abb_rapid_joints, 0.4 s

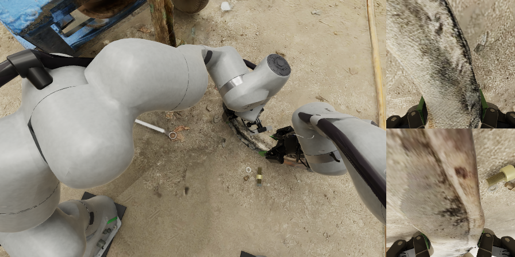R joints 10 8 -6 -145 53 141 62, 433 -199 67, -3 48 -88, -98 17 12, 64. L joints -21 35 -18 -102 17 127 94, 508 -64 63, -6 11 -99, -63 77 13, 71. Camera 164 -6 838, 31 10 -95, 33 -95 0
T_ROB_R: MoveAbsJ [10.2,8.1,-6.3,-144.8,52.5,140.7,61.7], vmax, fine, tool0;
T_ROB_R: g_MoveTo 63.8;
T_ROB_L: MoveAbsJ [-20.6,34.8,-18.2,-101.6,17.0,127.0,94.1], vmax, fine, tool0;
T_ROB_L: g_MoveTo 70.9;

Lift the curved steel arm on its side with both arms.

T_ROB_R: MoveAbsJ [5.5,5.4,-10.5,-136.4,40.9,113.8,66.1], vmax, fine, tool0;
T_ROB_R: g_MoveTo 23.7;
T_ROB_L: MoveAbsJ [-22.8,34.0,-18.8,-88.0,9.7,99.2,89.3], vmax, fine, tool0;
T_ROB_L: g_MoveTo 30.7;
